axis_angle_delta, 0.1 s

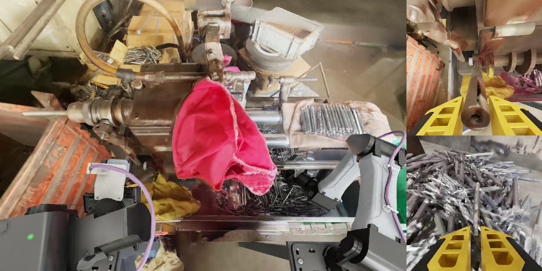R 335 -348 -275, 75 49 -44, 56 -83 2, 8. L 149 191 82, 67 3 -74, -2 -100 -6, 26. Camera 48 1 539, 48 1 -88, 1 -100 -1

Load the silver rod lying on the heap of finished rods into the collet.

right position: 0.2 0.2 0.5; rotation: 0.15 -0.86 0.48 1.6; gripper: 0.0
left position: 0.0 0.0 0.0; rotation: -0.70 -0.46 0.55 0.1; gripper: 0.0
